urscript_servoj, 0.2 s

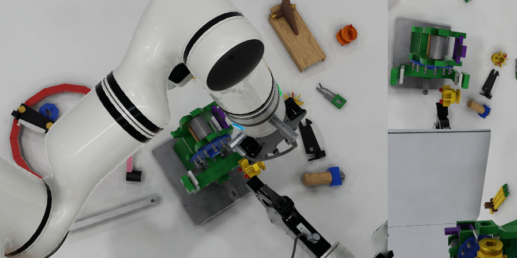R joints -5 116 -150 -49 -155 56 -97, 304 -38 103, 80 59 -6, -5 -3 -100, 1. L joints -82 -106 105 62 -69 -95 -94, 333 -60 225, -4 -28 -96, 58 -79 21, 14. Camera 165 64 935, 27 -3 -96, -11 -99 0
servoj([-0.0787, 2.0223, -2.6213, -0.8618, -2.7006, 0.9722, -1.6875]) # right
rq_move(249) # right
servoj([-1.4340, -1.8543, 1.8344, 1.0788, -1.1984, -1.6498, -1.6416]) # left
rq_move(194) # left

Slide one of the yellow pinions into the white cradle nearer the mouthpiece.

servoj([-0.0629, 2.0240, -2.6489, -0.8439, -2.6558, 1.0004, -1.7010]) # right
rq_move(255) # right
servoj([-1.2984, -1.8991, 1.7806, 1.0771, -1.2612, -1.5792, -1.5976]) # left
rq_move(198) # left
